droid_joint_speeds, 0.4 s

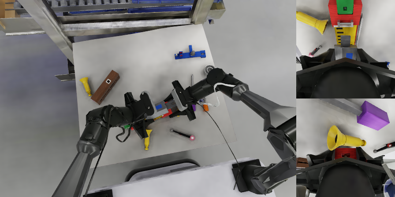R joints 16 113 -70 55 60 -116, 308 -36 21, -14 69 -71, -98 -19 1, 50. L joints -24 94 -63 -38 49 77, 290 57 79, 10 -56 -82, 98 18 0, 44. Camera 161 84 750, 27 -6 -96, -19 -98 1

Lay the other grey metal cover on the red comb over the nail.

[0.00, 0.00, 0.00, 0.00, 0.01, 0.00, 0.91, 0.03, -0.01, 0.08, -0.07, -0.05, 0.09, 1.00]
